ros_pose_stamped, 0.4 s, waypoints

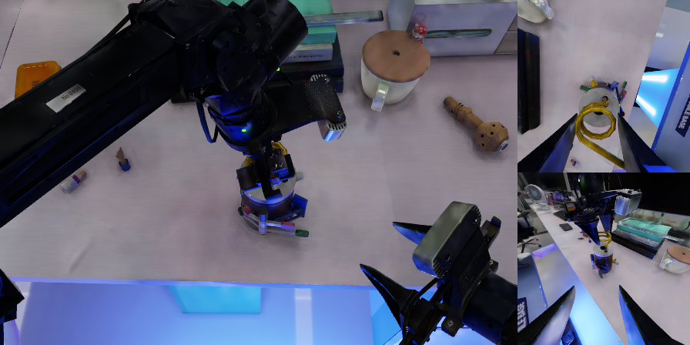R 192 -132 160, 62 71 -34, 76 -65 1, 60. L 316 -4 146, 8 -26 -96, -97 -22 -2, 49. Camera 6 3 682, 48 1 -88, 0 -100 -1
right_pose: {position: {x: 0.1924, y: -0.1315, z: 0.1596}, orientation: {x: -0.742, y: -0.343, z: -0.525, w: 0.236}}
right_gripper: {position: 0.0600}
left_pose: {position: {x: 0.3156, y: -0.0044, z: 0.1463}, orientation: {x: 0.775, y: -0.618, z: 0.111, w: 0.078}}
left_gripper: {position: 0.0495}

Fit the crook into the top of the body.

right_pose: {position: {x: 0.1924, y: -0.1315, z: 0.1598}, orientation: {x: -0.741, y: -0.344, z: -0.526, w: 0.236}}
right_gripper: {position: 0.0602}
left_pose: {position: {x: 0.3165, y: -0.0046, z: 0.1427}, orientation: {x: 0.775, y: -0.617, z: 0.110, w: 0.078}}
left_gripper: {position: 0.0427}
